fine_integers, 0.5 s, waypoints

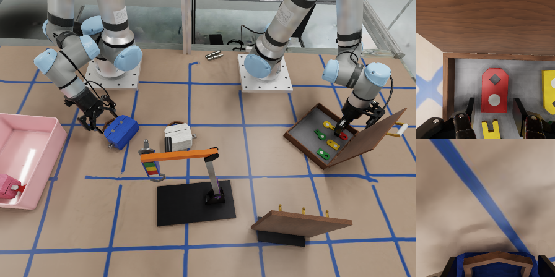R 335 -327 28, 26 43 -87, -86 52 0, 88. L 356 652 25, 13 11 -99, 65 -76 0, 46. Camera 866 12 838, -50 7 -86, 3 100 6
33508,-32745,2754,-13096,23198,3499,8826,35630,65242,2533,-28849,-10571,-2507,4598

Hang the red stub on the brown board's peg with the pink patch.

33565,-32683,2638,-13078,23192,3503,3127,35621,65248,2213,-28841,-10577,-2501,4552
